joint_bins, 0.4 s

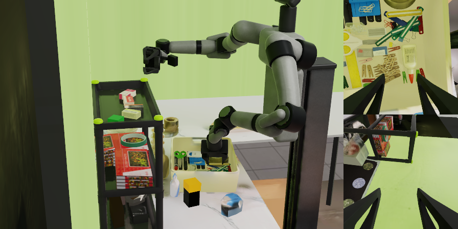R joints -10 64 6 -93 -32 -72 -1, 470 -259 430, 43 90 -11, 0 12 99, 58. L joints -19 49 -69 -127 -25 40 -56, 243 8 106, -16 -36 -92, -96 29 6, 51. Camera 753 1793 1003, -17 -92 -35, -98 19 0

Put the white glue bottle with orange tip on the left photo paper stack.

128 128 128 128 128 128 128 167 142 126 133 131 136 128 136 147
